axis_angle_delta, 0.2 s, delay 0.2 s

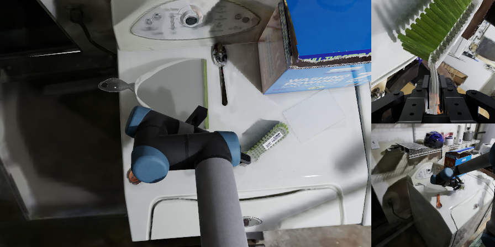R 404 -78 85, -35 -88 -32, 36 -45 82, 10. Camera 378 64 928, 15 0 -99, -6 -100 0

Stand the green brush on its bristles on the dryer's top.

position: 0.0 0.0 -0.6; gripper: 0.0
